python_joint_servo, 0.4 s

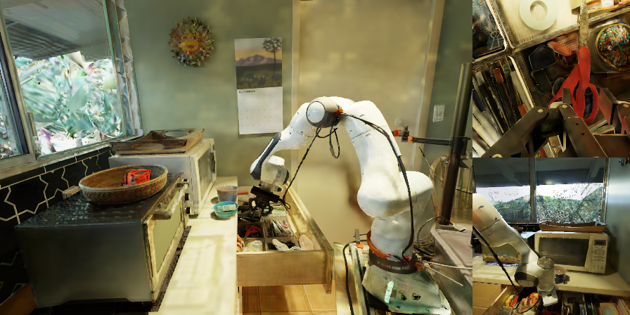R joints -42 29 10 -120 35 154 21, 530 -299 152, 30 19 -94, 95 1 30, 35. Camera 196 762 740, 37 -90 -22, -93 -37 -4
arm.servo_j([-0.734, 0.507, 0.167, -2.097, 0.618, 2.685, 0.375])
arm.gripper.move(0.035)

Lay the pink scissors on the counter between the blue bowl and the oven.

arm.servo_j([-0.746, 0.583, 0.195, -2.039, 0.654, 2.708, 0.362])
arm.gripper.move(0.036)
